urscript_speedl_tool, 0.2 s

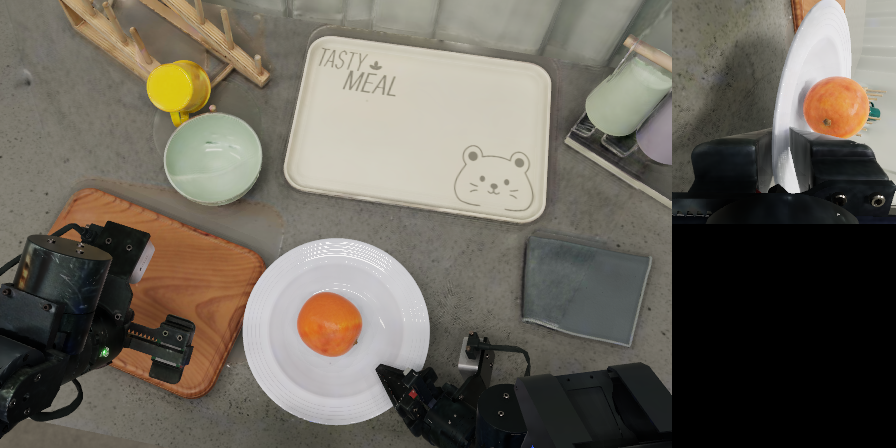R 58 775 108, -63 51 58, -38 -86 34, 8. L -208 648 147, 12 92 37, -95 0 31, 86. Camera 862, 0 93 36, 100 0 0

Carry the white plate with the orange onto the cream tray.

speedl(in_tool([-0.007, -0.001, 0.002, 0.00, 0.00, 0.00]), a=5) # right
rq_move(255) # right
speedl(in_tool([0.000, 0.000, 0.000, 0.00, 0.00, 0.00]), a=5) # left
rq_move(0) # left
